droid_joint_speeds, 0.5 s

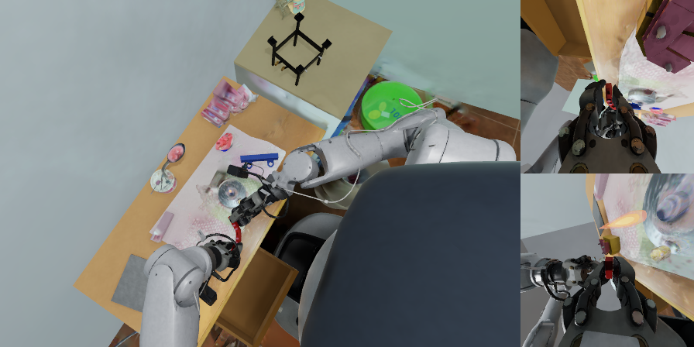R joints -93 -48 59 -117 25 17 17, 322 -29 178, 47 79 -39, -29 -28 -91, 13. L joints 28 -56 -14 -101 -164 35 74, 286 44 172, -28 -32 -91, 96 -12 -25, 11. Camera 228 -7 972, 10 -22 -97, -90 -43 0

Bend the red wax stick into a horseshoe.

[0.14, 0.02, -0.02, 0.12, 0.08, -0.02, 0.25, 1.00, -0.15, -0.03, 0.16, 0.14, 0.40, 0.74, -0.46, 1.00]
